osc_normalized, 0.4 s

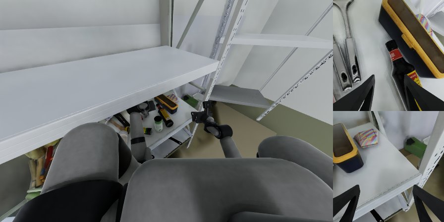R 518 -163 114, 89 20 -41, 16 -98 -11, 78. L 584 167 114, 73 -22 -64, 3 -93 36, 43. Base. Camera 65 59 597, 70 -1 -72, -1 -100 0

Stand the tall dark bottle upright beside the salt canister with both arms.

[0.207, 0.268, -0.047, 0.049, 0.274, 0.201, -0.76, 0.056, -0.016, -0.071, -0.165, 0.089, 0.059, 0.03, 0.000, 0.000, 0.000]
